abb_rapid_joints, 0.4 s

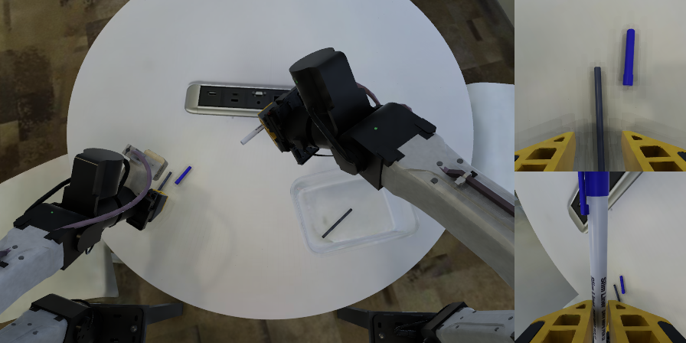R joints 37 95 74 -28 -10 87, 337 -15 174, 40 53 -74, -57 -49 -66, 8. L joints -17 70 25 -14 6 11, 253 217 31, 45 -24 -86, -49 -87 -2, 30. Camera 71 -8 725, 31 2 -95, 3 -100 -1
T_ROB_R: MoveAbsJ [36.8,94.7,73.7,-28.5,-10.4,87.4], vmax, fine, tool0;
T_ROB_R: g_MoveTo 7.8;
T_ROB_L: MoveAbsJ [-17.3,70.5,25.2,-14.3,5.8,10.8], vmax, fine, tool0;
T_ROB_L: g_MoveTo 30.4;

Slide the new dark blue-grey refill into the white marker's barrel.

T_ROB_R: g_MoveTo 0.0;
T_ROB_L: MoveAbsJ [-17.1,72.7,22.5,-11.9,5.8,9.5], vmax, fine, tool0;
T_ROB_L: g_MoveTo 30.5;
